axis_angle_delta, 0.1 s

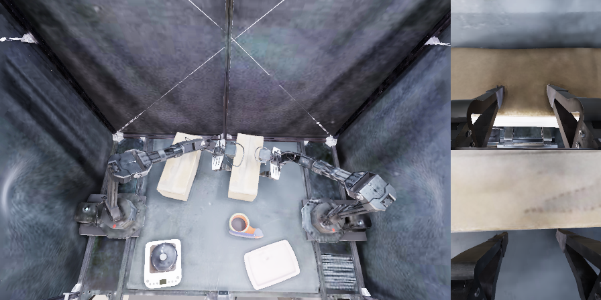R 230 -179 89, 7 55 -83, 99 -14 0, 58. L 248 -28 98, -10 -64 -76, 99 -15 -1, 58. Camera -176 11 1143, 43 -1 -90, 2 -100 2

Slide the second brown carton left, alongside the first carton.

right position: -0.9 2.8 0.1; rotation: 0.97 -0.22 0.06 1.5; gripper: 5.9
left position: -1.2 1.7 0.4; rotation: 0.93 -0.07 -0.35 2.9; gripper: 5.9
